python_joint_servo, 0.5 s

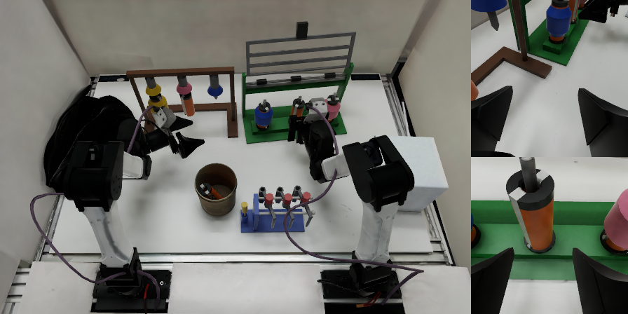R joints 16 115 46 56 8 2, 493 -187 72, 97 13 -21, 13 -99 0, 68. L joints -1 113 45 67 60 0, 425 155 124, 49 -87 -1, -87 -49 2, 80. Camera -178 14 954, 52 1 -85, 0 -100 -2
right.servo_j([0.285, 2.008, 0.811, 0.984, 0.145, 0.036])
right.gripper.move(0.068)
left.servo_j([-0.009, 1.969, 0.778, 1.169, 1.053, -0.006])
left.gripper.move(0.080)

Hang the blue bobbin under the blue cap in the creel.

right.servo_j([0.300, 1.927, 0.752, 1.007, 0.161, 0.042])
left.servo_j([-0.196, 2.111, 0.928, 1.155, 0.883, 0.001])
